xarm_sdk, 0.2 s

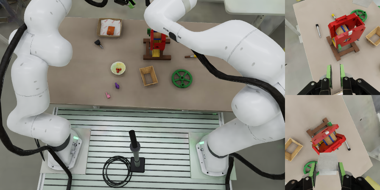R 480 -77 327, 27 -5 -96, 82 -52 26, 48. L 635 61 258, -22 -63 -75, -95 32 0, 21. Camera -204 -17 1076, 38 0 -92, 4 -100 1
right.set_servo_cartesian([479.6, -76.9, 326.7, 165.1, -5.4, 59.0])
right.set_gripper_position(469)
left.set_servo_cartesian([634.8, 61.0, 258.5, 179.9, -41.8, -108.7])
left.set_gripper_position(208)

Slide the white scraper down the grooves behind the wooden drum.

right.set_servo_cartesian([493.5, -75.5, 330.3, 167.8, -5.4, 50.2])
right.set_gripper_position(80)
left.set_servo_cartesian([634.7, 61.0, 258.3, 179.8, -41.8, -108.7])
left.set_gripper_position(201)
